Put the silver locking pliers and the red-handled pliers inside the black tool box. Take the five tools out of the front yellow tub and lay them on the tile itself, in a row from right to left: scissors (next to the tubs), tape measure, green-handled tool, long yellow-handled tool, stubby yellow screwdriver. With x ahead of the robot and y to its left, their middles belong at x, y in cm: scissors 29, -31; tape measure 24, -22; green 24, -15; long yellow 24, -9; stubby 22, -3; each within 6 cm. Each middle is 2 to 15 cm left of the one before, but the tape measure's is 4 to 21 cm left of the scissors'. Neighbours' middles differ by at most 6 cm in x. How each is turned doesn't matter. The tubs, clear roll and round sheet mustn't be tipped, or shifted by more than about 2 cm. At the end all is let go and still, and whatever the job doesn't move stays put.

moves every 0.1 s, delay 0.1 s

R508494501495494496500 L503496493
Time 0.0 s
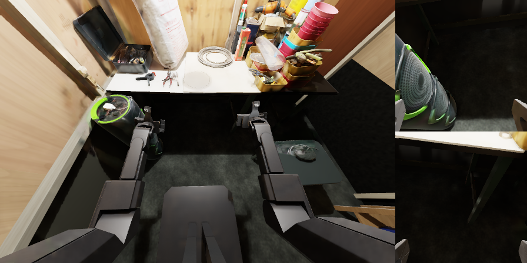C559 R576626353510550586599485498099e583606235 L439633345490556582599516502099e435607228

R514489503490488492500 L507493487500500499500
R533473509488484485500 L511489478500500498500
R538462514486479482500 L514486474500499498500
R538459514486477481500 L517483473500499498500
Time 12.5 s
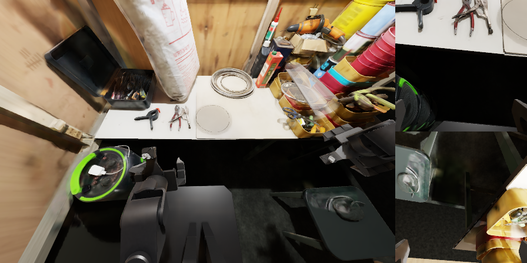C560 R627595281541590514468500595099e646510228 L471597272491564576599500512099e452596168

B520506500
B520506500
B519506500
B519505500
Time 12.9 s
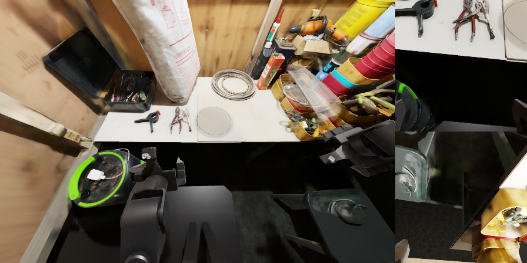C560 R626595285541590513469500595099e645511231 L470598277492564576599500511099e450597173

B519505500
B519505500
B520505500
B520505500
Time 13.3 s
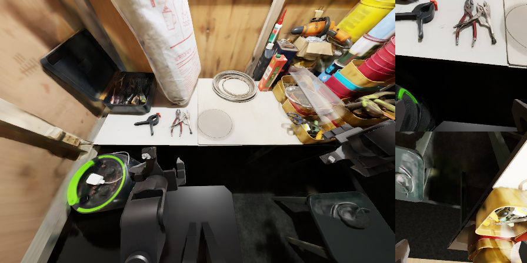C560 R631593283541590513469500595099e649509230 L475596276492564576599500511099e455595172

B520505500
B520505500
B520505500
B519506500
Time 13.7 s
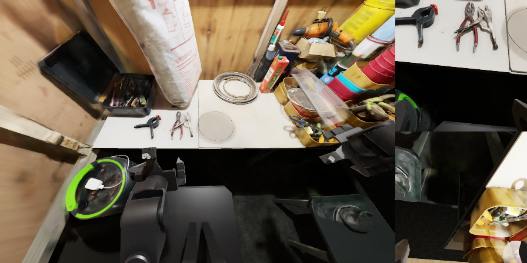C559 R623593283541590514468500595099e643509230 L467596274491564576599500512099e449595170

B519506500
B519506500
B520505500
B520505500
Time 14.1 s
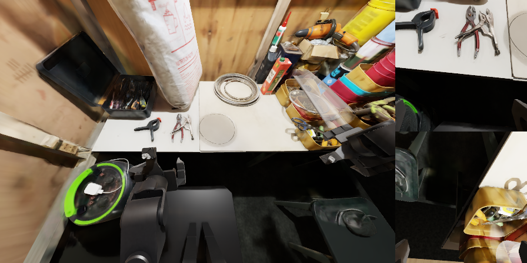C559 R629595285541590513469500595099e648511231 L473598278492564576599500511099e453597173

B520505500
B520505500
B519505500
B519505500
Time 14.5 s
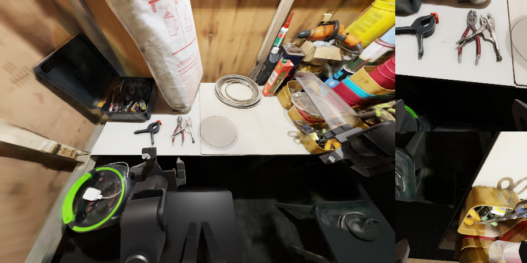C560 R628591283541590513470500595099e646507229 L472594277493564576600500510099e451593173

B519505500
B519505500
B520506500
B481494500
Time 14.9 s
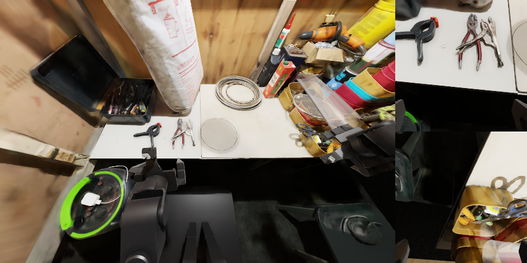C559 R629594284541590514469500595099e648510231 L473597276492564576599500511099e454596172

B477493499
B473492500
B469491501
B467490501
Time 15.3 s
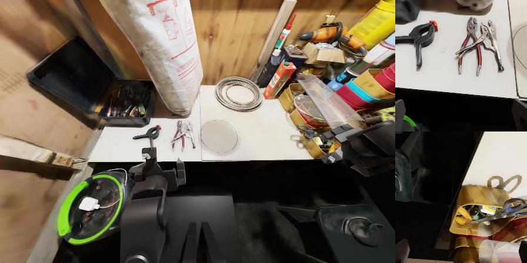C559 R631589283541590514469500595099e650504230 L475591275492564576599500511099e456591171

B466490501
B466490501
B466490500
B470491501
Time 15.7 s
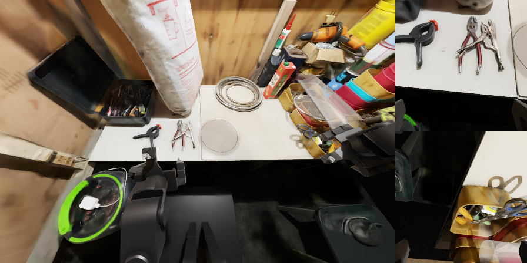C559 R632589282541590514469500595099e651504229 L476591274492564576599500511099e456591170

B477493500
B486496500
B493498500
hold
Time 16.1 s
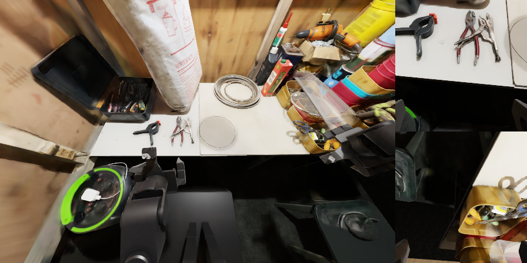C560 R628591282541590513470500595099e647507229 L472594276493564576600500510099e451593172

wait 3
B504497500
B509495500
B513493500
B517492500
B518491500
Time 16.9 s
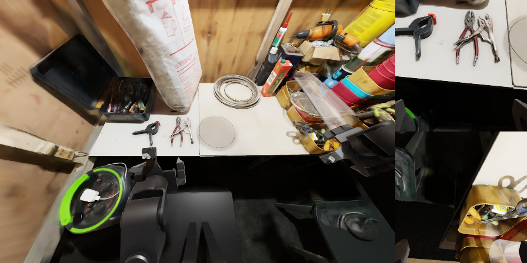C560 R628591283541590513470500595099e647507229 L472594277493564576600500510099e452593173

B518492500
B518492500
B518492500
B518492500
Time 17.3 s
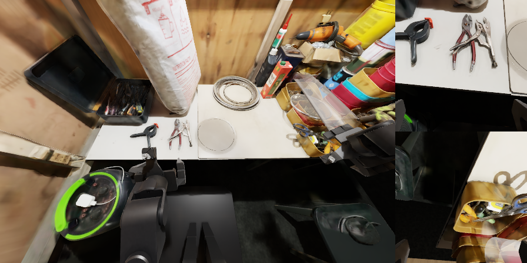C559 R628590283541590513470500595099e646506230 L472593276492564576599500510099e451592172

B518492500
B518492500
B518491500
B519491500
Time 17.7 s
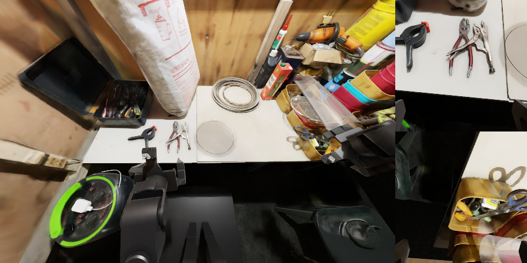C559 R627592286541590513470500595099e645507232 L471594279492564576599500510099e450594175

B519491500
B519492500
B519492500
B514494500
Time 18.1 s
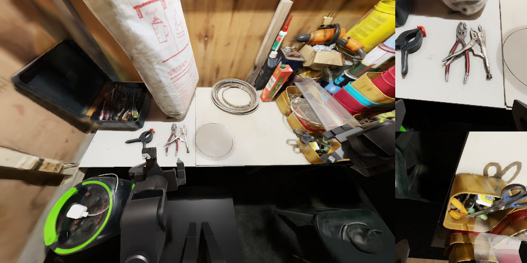C559 R628593287541590514469500595099e647508233 L472595279492564576599500511099e453595174

B509496500
B505497500
hold
hold
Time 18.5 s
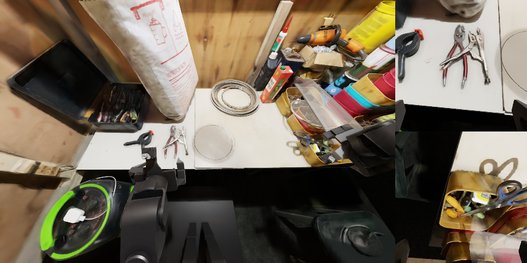C560 R627594284541590513469500595099e646510230 L471597277492564576599500511099e451596173

hold
hold
L500506509497503500460
L500512517495506501460
L495522540493511504460
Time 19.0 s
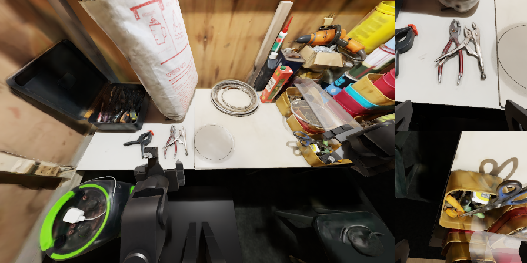C560 R627594284541590513469500595099e646510230 L472598278496567574600498507075e449598177

L497537550487516505465e458526578
L491541562487517508481e455521589
L491543562485518507494
L489544560484516507500
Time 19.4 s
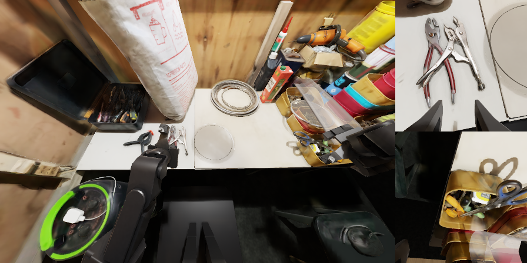C560 R627594284541590513469500595099e646510230 L474610296512579560598499481029e435606204

L489545559484516507500
L489536545487511506500
L487528531490506506500
L494517512494503503500
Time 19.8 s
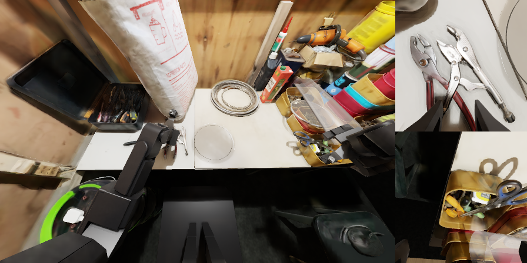C560 R627594284541590513469500595099e646510230 L472623316518589542592500460029e426605230

L494510504497500502500e493496507
L497504501e494497503
L497502501
L497501502
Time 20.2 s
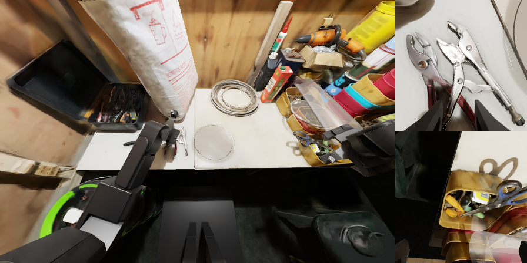C560 R627594284541590513469500595099e646510230 L471626317518591538591500459029e424605233

L498502502
L498502502
L498501501
hold
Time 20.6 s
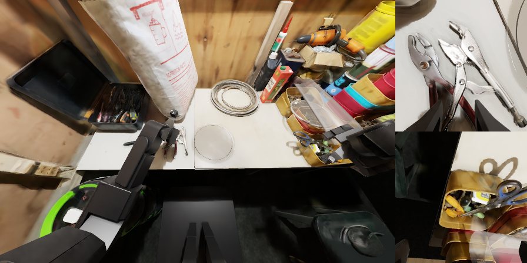C560 R627594284541590513469500595099e646510230 L471627318517591538591500459029e424604233

hold
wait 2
L503510504
L506521507500499500500
L507529507
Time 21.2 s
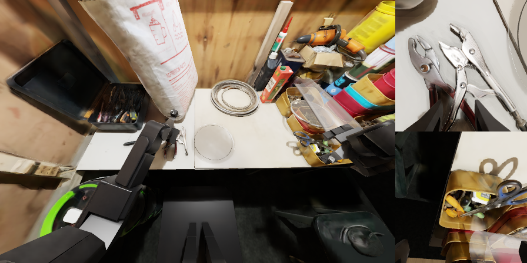C560 R627594284541590513469500595099e646510230 L471629319517590539591500459029e424604234

L509530506498498500500
L510524507
L509520506e504500508
L505513505e501499507
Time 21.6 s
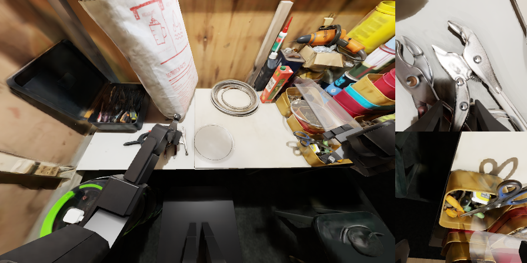C560 R627594284541590513469500595099e646510230 L473639322516591539592500461029e426605235

L503508502
L502506502
L503506502
L502505500499500500471
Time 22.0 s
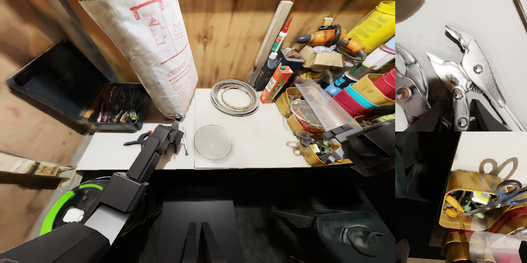C560 R627594284541590513469500595099e646510230 L474642324516591539592501461029e426605237

L501504498499500500471
L501503499499500500484
L502503498499500500484
L502503498499500500484
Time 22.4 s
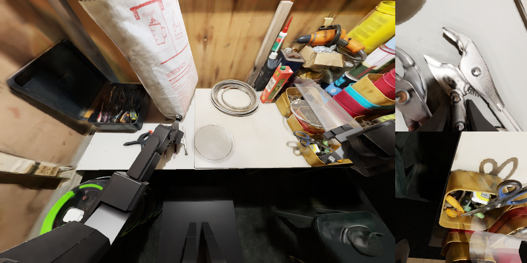C560 R627594284541590513469500595099e646510230 L474642324516590539592501461017e426605237

L501494498
L501484499
L501471500
L501459503503500498490
L499445508509500496490
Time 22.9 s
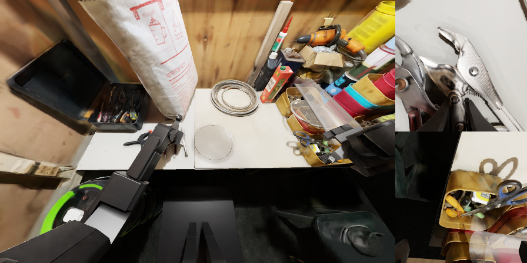C560 R627594284541590513469500595099e646510230 L473640321514593533592500460017e426604238

L494437511513500495490
L490444510512500496490e479491506
L490454508510500497490e479490508
L495469506508501500490
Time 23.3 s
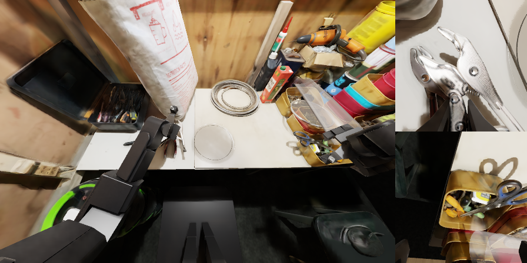C560 R627594284541590513469500595099e646510230 L471624323519590540592498462016e423603238

L503480503506501499490
L505486502504501498490
L504487502504501499490
L503487502504501499490
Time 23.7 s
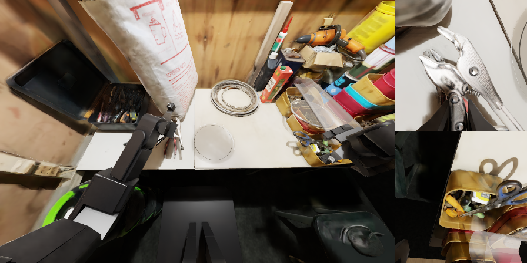C560 R627594284541590513469500595099e646510230 L469621323518589543592500461016e419602239

L504487502503501499490
L502490502
L501493502
L501495502
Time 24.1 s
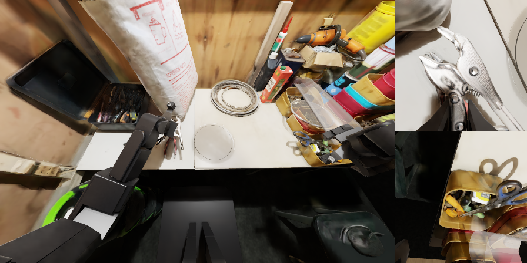C560 R627594284541590513469500595099e646510230 L470619323519588544592500461016e419602239

L501497501
hold
hold
hold
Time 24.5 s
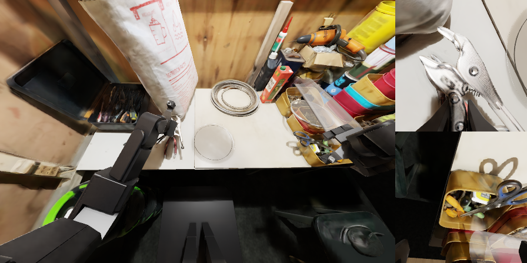C560 R627594284541590513469500595099e646510230 L470618324519587545592500460016e419601240

hold
L491498501501498499490
L482497502501496499490
L459495503500491500490
L440495502500487501490e465485487
L427493503501485502490e458480485
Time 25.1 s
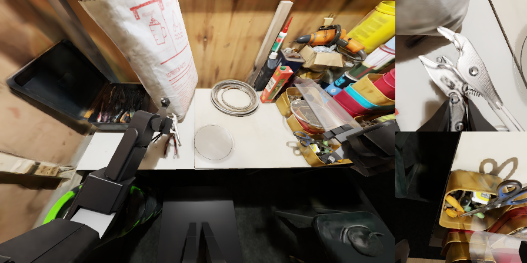C560 R627594284541590513469500595099e646510230 L463615326518586548594498467016e416600238

L426493502500486503490
L428493505500485501490
L429494507500484501490
L426499514499485502490e470477497
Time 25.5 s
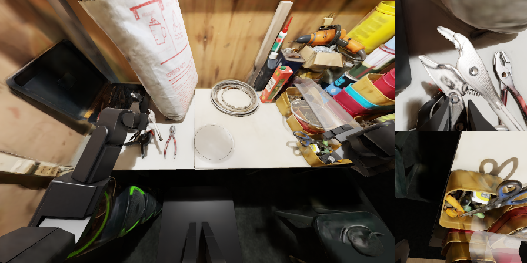C560 R627594284541590513469500595099e646510230 L437610328509585552599499486016e403593234

L427502519498487501490e469474504
L427503530496494503490
L431502538495499502490
L432505543494500503490
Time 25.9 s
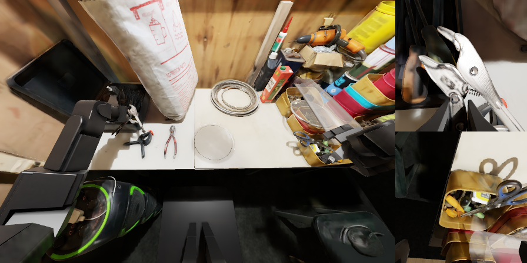C560 R627594284541590513469500595099e646510230 L414610337505586551600498494016e393584238

L434509544493500502490
L439514544492500501490
L439516543492499501490
L445517534492498501490
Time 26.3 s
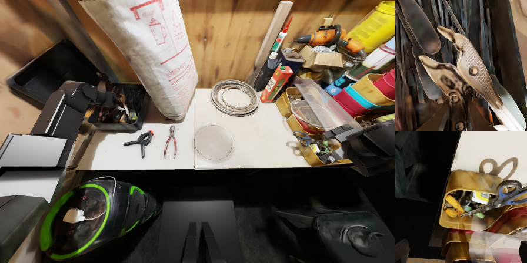C560 R627594284541590513469500595099e646510230 L395610356507588548599500486016e389573254

L452520524492497500490
L469527512494496499490
L481532504495496499490
L493536498495498499490
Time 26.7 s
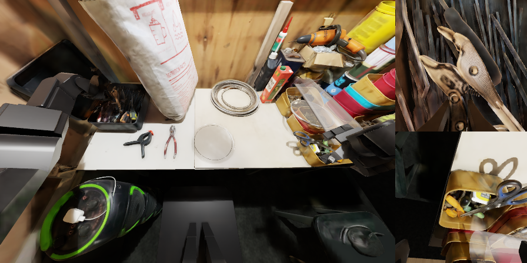C560 R627594284541590513469500595099e646510230 L380613367505589545599501486016e390562269

L495532498496498499490
L495523497497498499490
L494517496497498499490
L494509496499498500516
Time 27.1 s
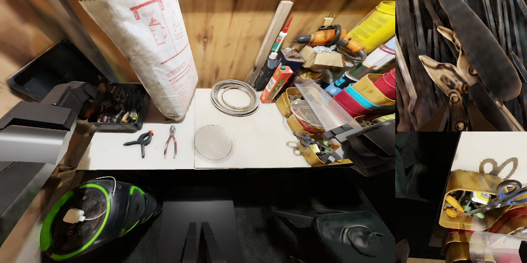C560 R627594284541590513469500595099e646510230 L380623368506590543599500486016e393560274

L495507495498498500516
L496508493498499500514
L496509493
L496508493
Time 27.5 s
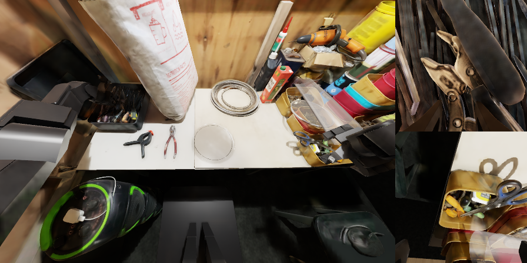C560 R627594284541590513469500595099e646510230 L379623369505590543599500487030e393560275

L496509493
L497507494
L497505495
L497505496
L498505496
L499504496
L499502498
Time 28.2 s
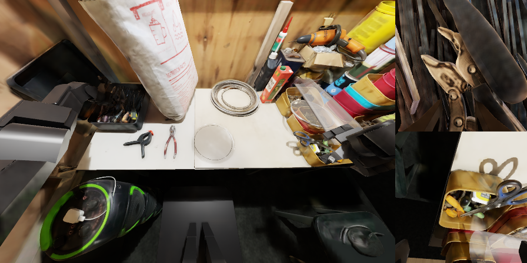C560 R627594284541590513469500595099e646510230 L379624368505590543599500487030e393560275

hold
L500486497
L500474492
L505465487503501501500
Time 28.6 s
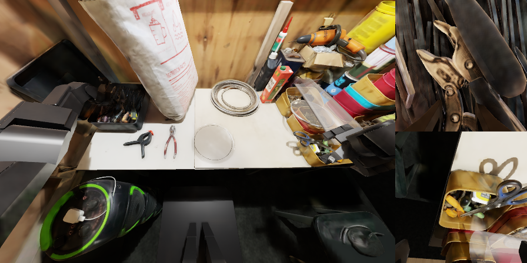C560 R627594284541590513469500595099e646510230 L380623366506592540599499488030e392562272

L509459484505500501500
L528468474507500501500
L543478464508499501500
L555486455507500501500
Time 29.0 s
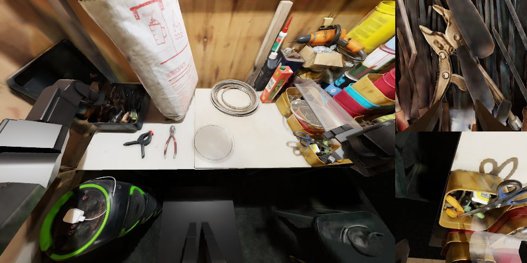C560 R627594284541590513469500595099e646510230 L385614356503591542600499494030e388569257

L558483454508500501500
L560480458510500500500
L562484458509500499500
L567493459506500499540
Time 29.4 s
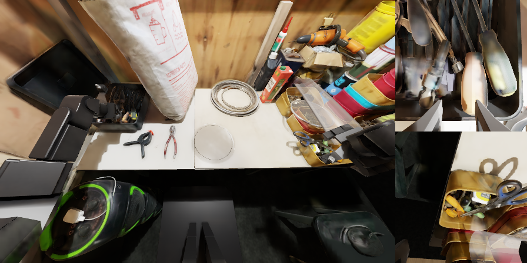C560 R627594284541590513469500595099e646510230 L403612337498588547600501501030e390581238

L568497462505499499540e518521477
L572503468502501497527e520519491
L573511470497504499508
L573517476495503498500
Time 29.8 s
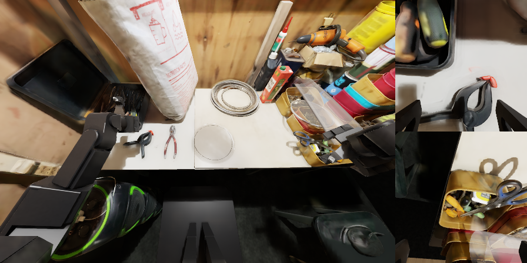C560 R627594284541590513469500595099e646510230 L426615322495587549600503506069e398590230

L575520479494503496500
L570522481494502497500
L567522482494502497500e538519511
L552518485495501498500e527512510
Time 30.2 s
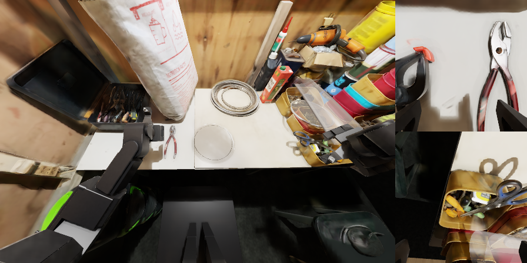C560 R627594284541590513469500595099e646510230 L452623315497591542600501506069e412599233

L533513491497502500500
L516505498
L506501501
L502499502
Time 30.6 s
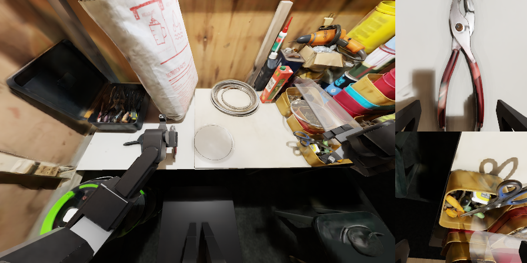C560 R627594284541590513469500595099e646510230 L464628311499593537600500504069e419602234

L502499502
L502498502
L502498502
L502498502
L501498502
L501499502
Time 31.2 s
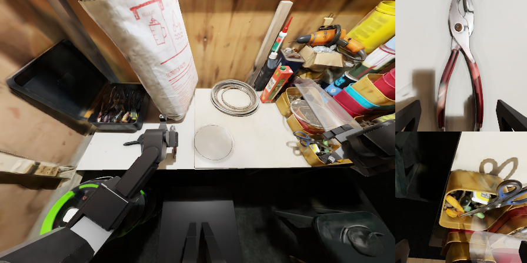C560 R627594284541590513469500595099e646510230 L464628311499593537600500504069e419602235

hold
hold
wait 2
L500512504500499500500
L500526508
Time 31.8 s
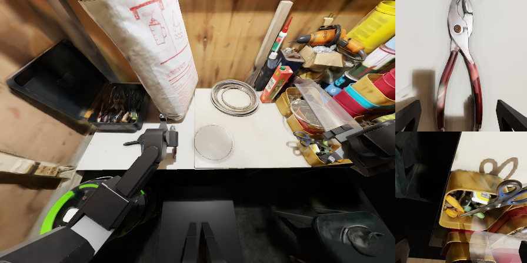C560 R627594284541590513469500595099e646510230 L464628312499592538600500504069e420603235

L500534506497498500500
L497533505497498501500
L498527505
L496522504
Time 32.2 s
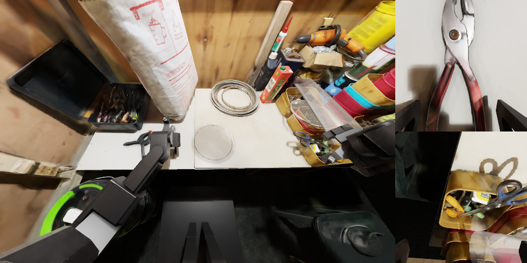C560 R627594284541590513469500595099e646510230 L465639315498592538600500505069e422604235

L497514504
L497509503
L498505502e497498504
L497505501e496498504
